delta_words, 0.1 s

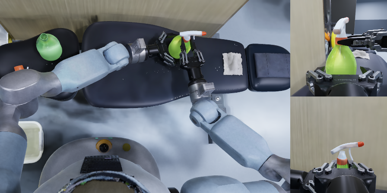R 303 857 399, -17 9 98, 99 -1 17, 30. L 314 935 400, 94 21 27, 28 -1 -96, 101. Camera 986, 16 97 19, 99 -16 0

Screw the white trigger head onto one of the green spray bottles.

R right 1 down 6 near 2 tipnear 1 close 30 L left 2 down 1 away 3 tipaway 0 close 1
